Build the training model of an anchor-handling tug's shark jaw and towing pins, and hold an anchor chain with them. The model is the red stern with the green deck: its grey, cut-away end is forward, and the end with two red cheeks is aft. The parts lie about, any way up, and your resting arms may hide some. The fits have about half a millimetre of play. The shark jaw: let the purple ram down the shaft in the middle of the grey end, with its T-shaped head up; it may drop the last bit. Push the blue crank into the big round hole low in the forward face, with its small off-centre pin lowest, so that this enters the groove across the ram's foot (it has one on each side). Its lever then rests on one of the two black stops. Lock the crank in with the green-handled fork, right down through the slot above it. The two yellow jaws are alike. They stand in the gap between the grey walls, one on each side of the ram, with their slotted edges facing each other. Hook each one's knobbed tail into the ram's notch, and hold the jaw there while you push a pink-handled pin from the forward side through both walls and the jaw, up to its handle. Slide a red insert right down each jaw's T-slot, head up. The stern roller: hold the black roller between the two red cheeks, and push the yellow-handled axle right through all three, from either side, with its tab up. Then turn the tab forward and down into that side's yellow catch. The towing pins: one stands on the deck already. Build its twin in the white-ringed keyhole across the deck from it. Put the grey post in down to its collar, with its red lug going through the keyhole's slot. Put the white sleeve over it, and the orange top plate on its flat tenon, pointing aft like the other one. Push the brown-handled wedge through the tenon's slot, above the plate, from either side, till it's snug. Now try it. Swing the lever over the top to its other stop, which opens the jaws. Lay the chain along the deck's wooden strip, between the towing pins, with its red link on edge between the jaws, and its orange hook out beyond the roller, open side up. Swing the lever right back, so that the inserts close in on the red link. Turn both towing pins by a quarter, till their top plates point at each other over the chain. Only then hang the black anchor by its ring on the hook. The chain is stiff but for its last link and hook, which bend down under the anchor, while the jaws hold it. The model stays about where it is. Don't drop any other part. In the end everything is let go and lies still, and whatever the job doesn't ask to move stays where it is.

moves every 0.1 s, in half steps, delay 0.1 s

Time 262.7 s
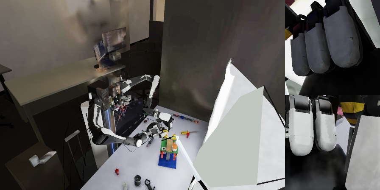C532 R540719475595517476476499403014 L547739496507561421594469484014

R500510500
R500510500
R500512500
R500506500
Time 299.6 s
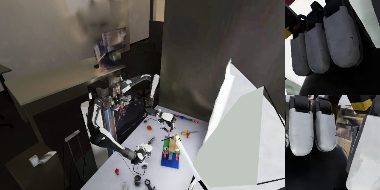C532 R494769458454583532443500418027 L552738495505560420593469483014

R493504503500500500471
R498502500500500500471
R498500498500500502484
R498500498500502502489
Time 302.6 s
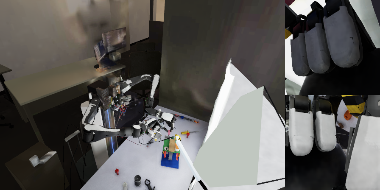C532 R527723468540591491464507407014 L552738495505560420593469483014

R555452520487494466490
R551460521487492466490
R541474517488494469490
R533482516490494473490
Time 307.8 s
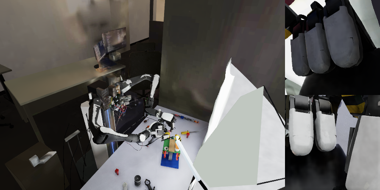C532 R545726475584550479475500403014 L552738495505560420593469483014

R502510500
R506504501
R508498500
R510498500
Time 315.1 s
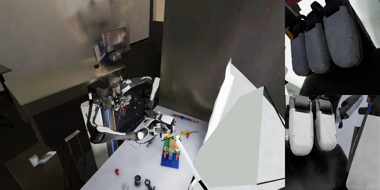C532 R541721475585549478475500403027 L550739488507561421594469485014

L497498493
L497498493
L497498493
L497498493
L497500495
L497498495
L497498495
L499498496
L499498496
L499500496
L499500496
L499498496
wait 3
L498500500
L497500503500504500490
L497500503500504500523
L499500504500502500523
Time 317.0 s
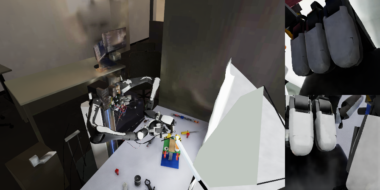C532 R541721475584549478475500403027 L551739488506561421594469484014

L499500504500500498516
L499500504500500500511
L499502504500500500508
L499502504502500500506
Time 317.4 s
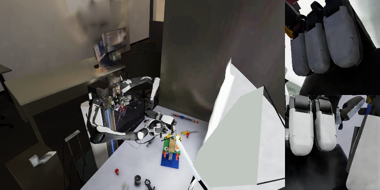C532 R541721475584549478475500403027 L551739487507561421593468484026

L497502503502500500505
L497502503
L497502503
L499496506
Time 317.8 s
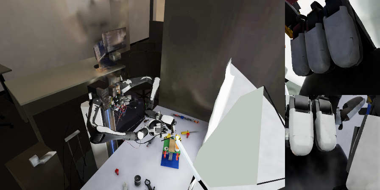C532 R541721475585549478475500403027 L551739488507561421593468484027

L500488510
L500478516
R501502494 L504470519
R501502494 L505464524
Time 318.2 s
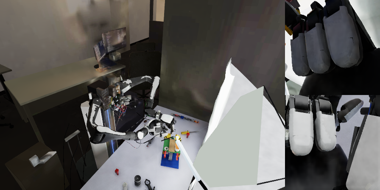C532 R541720476585549479476501403027 L550737489505561421594469482028

R501502494 L506460528
R501502496 L508472520
L512486513
L510498510
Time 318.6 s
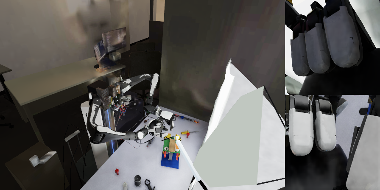C532 R541720476585549479475500403027 L549731492505560420593469482028

L508500508
L507502508
L507502508
L507502506
L505500503
hold
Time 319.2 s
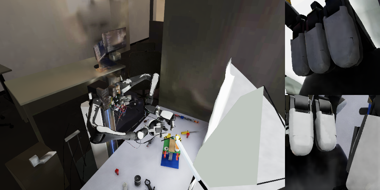C532 R541721476585549479475500403027 L549731492505561421594469482028

hold
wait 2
R484488500
R469478503
R447484499
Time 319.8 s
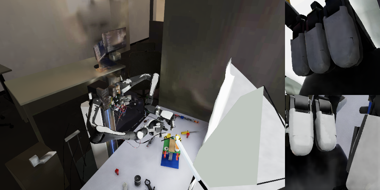C532 R540720476585549479476500403027 L550731492505561421594469483028

R430498491
R441510487
R442518483 L500500502496498501540
R436522482 L501500504493496505540
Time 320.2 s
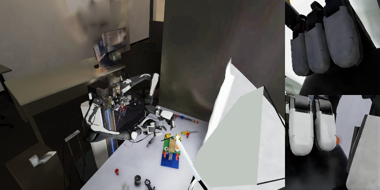C532 R529719476585548479476500403027 L550731492505560420594469483032

R446522486 L501502504495496503531
R454518488 L505498503488494508519
R454512488 L508494500481490512512
R469506493 L517488498474486515508
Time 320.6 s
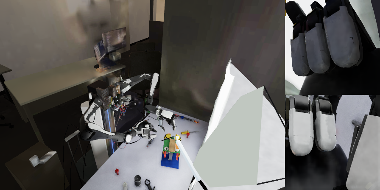C532 R519723474585548479476500403027 L550730492506554416595472489061

R487504495 L522482493468486515506
R499498496 L529478490468484514506
L531478488470484514505
L534476487468482514505
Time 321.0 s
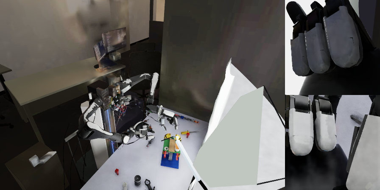C532 R516724473584549479476500403027 L554727491509536407598483503064

L536476487468482514500
L539474488469480512500
L539472488469480512500
L541470489467482509500
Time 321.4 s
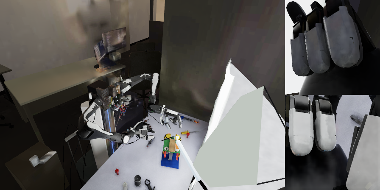C532 R516724473584549479476500403027 L560722489518519403598493517065

L543470491467482509500
L544470493467480509500
L544470493467480509500
L544470495468480507500
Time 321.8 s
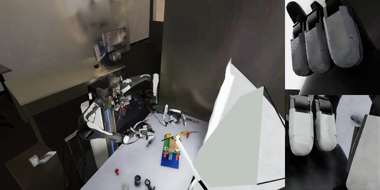C532 R516723473585549479476500403027 L570715488532495405595507532065

L544470497468480507500
L543470499466480507500
L541468499466480505500
L541470501468480505500
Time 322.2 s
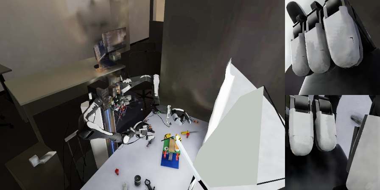C532 R516723473585549479476500403027 L578709488545475414589520541065

L540470503466482505500
L538470504466480505500
L538470506467480503500
L536470506467480503500
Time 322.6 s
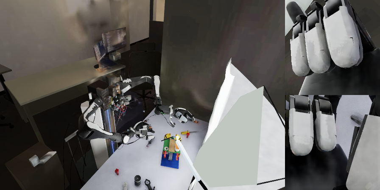C532 R516723473585549479476500403027 L586703489557458429582533547065

L534474505467482503500
L531474507467482503500
L531476509467480503500
L529476508465480501500
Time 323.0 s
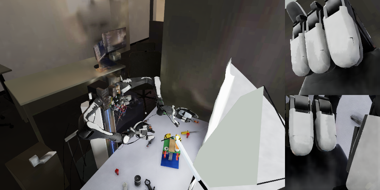C532 R516723473585549479476500403027 L592698491565446447576544548065

L525478508467482501500
L521482507467482501500
L521480509465482501500
L519482508467482501500
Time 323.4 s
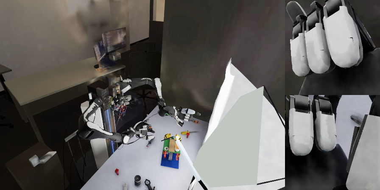C532 R516723473585549479476500403027 L598693494571436471569556545065

L515484507467482501500
L511486506466482499500
L509488504466482499500
L506490501466482499500
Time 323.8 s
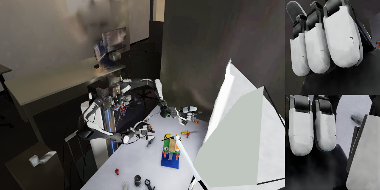C532 R516723473585549479476500403027 L601689497573432500563568538065

L504492501466482499500
L500494500467482499500
L498496500467484499500
L495498497466484499500
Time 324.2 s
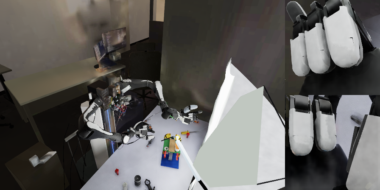C532 R516723473585549479476500403027 L602688499570434526560575529065

L491500496466484499500
L488502491466484499500
L488504489466484499500
L485506486466484497500
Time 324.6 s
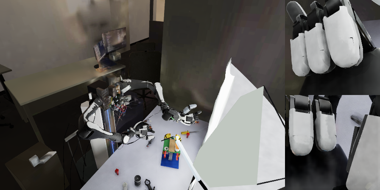C532 R516723473585549479476500403027 L601688500565442550558580516065

L483508486466486497500
L479512483466486499500
L479514485464486498500
L477514483464486498500
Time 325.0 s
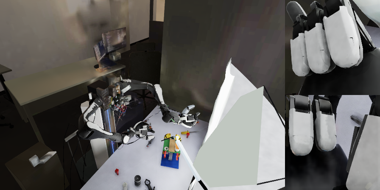C532 R516723473585549479476500403027 L598689499556456570559581503065

L476516480466486499500
L474518478465486501500
L474520478465486501500
L474522478465486501500
